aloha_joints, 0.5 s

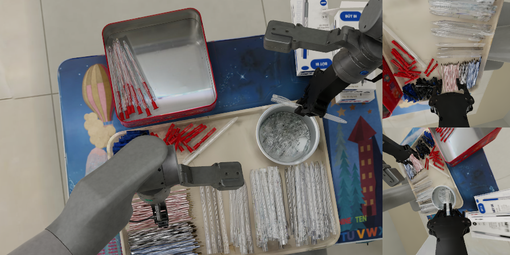R joints 33 37 -58 -69 7 39 67, 341 -164 115, -24 39 -89, 87 -32 -37, 9. L joints -14 24 64 -84 38 53 -65, 208 104 30, -15 -1 -99, -99 -7 15, 45. Camera 158 52 1198, 15 -2 -99, -11 -99 0
[-0.242, 0.416, 1.112, -1.470, 0.661, 0.917, -1.134, 0.64, 0.575, 0.649, -1.015, -1.212, 0.116, 0.678, 1.165, 0.13]

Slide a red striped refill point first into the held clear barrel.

[-0.220, 0.413, 1.104, -1.454, 0.655, 0.899, -1.104, 0.65, 0.575, 0.650, -1.015, -1.213, 0.117, 0.678, 1.165, 0.00]
